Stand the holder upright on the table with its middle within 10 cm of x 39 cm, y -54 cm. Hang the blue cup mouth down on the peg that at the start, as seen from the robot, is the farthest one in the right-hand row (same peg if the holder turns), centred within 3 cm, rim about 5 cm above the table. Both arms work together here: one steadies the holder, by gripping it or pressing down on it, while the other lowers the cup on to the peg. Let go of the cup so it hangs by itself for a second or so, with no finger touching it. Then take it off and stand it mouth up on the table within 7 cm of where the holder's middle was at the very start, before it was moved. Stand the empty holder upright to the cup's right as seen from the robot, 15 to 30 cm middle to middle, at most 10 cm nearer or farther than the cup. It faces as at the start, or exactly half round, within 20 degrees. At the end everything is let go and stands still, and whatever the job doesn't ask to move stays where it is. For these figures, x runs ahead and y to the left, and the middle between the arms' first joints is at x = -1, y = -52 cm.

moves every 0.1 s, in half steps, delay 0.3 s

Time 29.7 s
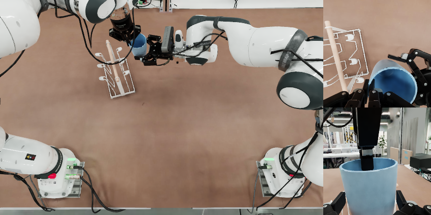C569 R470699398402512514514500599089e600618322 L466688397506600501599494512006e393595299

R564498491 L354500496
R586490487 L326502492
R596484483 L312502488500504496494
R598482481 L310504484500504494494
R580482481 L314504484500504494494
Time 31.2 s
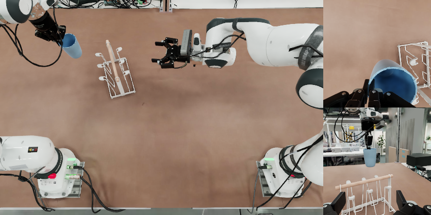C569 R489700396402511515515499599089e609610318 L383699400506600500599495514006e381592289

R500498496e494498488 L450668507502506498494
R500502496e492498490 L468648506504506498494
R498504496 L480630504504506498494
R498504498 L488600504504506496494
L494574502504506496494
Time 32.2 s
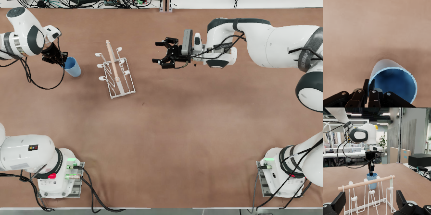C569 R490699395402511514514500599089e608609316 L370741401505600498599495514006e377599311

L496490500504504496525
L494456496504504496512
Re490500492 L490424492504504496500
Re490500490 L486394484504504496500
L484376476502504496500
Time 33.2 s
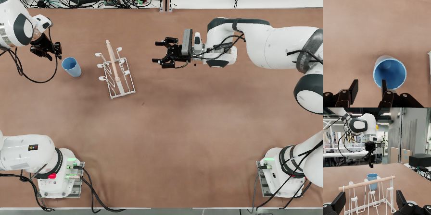C569 R489698394402512513513500599089e607609315 L367721401506600500599494515044e377595300

L498510488500506498500
L498510488500506498500
L498508488500506498500
L500508488
L502506492
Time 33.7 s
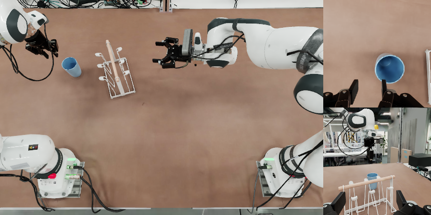C569 R490699394402512513513500599089e607609315 L367718400506600500599494514044e378593296

R498500504 L504502496
R498498504 L506500500
L504498502
L502498502
L500498502
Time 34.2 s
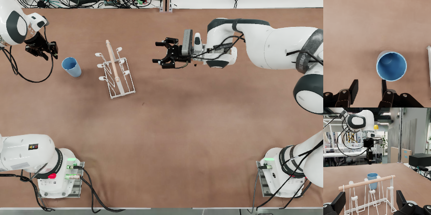C569 R490699394402511513514500599089e606610315 L366719398506600499599494512044e378593296

hold
hold
hold
hold
hold
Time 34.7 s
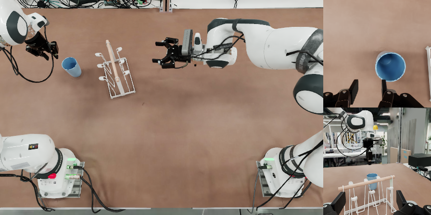C569 R490699395402511514514501599089e606610315 L366719399507600500599493512044e378593296

hold
hold
hold
hold
hold
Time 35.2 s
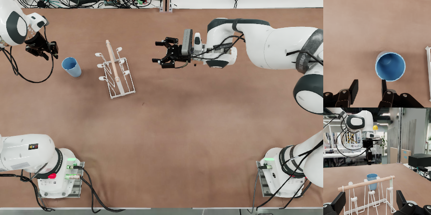C569 R489699395402511514514500599089e606610315 L366719398507600501599493512044e378593295

hold
hold
hold
hold
hold
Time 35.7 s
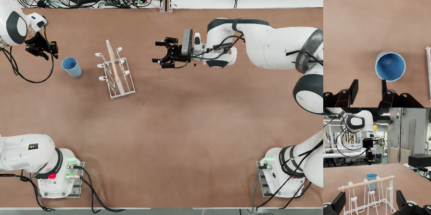C569 R489699395402511514514500599089e606610315 L366719398507600501599493512044e378593295

hold
hold
hold
hold
hold
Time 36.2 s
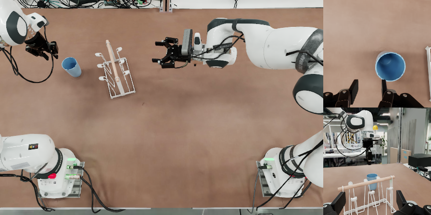C569 R489699395402511514514500599089e606610315 L366719398507600501599493512044e378593295

done
